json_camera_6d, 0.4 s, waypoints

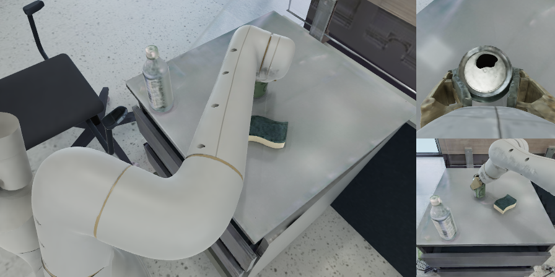R 139 -184 840, 16 -8 98, 97 20 -14, 70. Camera 669, 0 -56 -83
{"arm": {"position": [0.139, -0.184, 0.840], "rotation": [0.189, -0.976, -0.111, 0.969, 0.204, -0.139], "gripper": 0.070}}

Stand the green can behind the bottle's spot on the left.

{"arm": {"position": [0.142, -0.238, 0.839], "rotation": [0.247, -0.961, -0.127, 0.946, 0.268, -0.182], "gripper": 0.030}}
